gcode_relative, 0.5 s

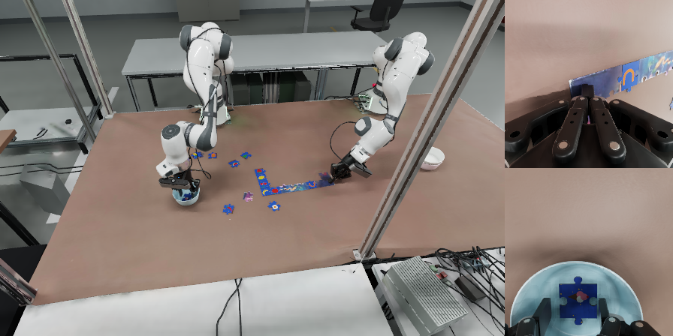R 608 -671 31, 0 0 -100, -24 -97 0, 51. L 588 7 16, 1 -57 -82, 1 -82 57, 0. Camera 1492 -486 987, -73 9 -68, 12 99 0

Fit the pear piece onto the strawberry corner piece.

T1 G91 G1 X-49.5 Y53.0 Z23.5 A0.0 B0.0 C0.0 S51.2
T2 G91 G1 X0.0 Y0.0 Z0.0 A0.0 B0.0 C0.0 S0.0
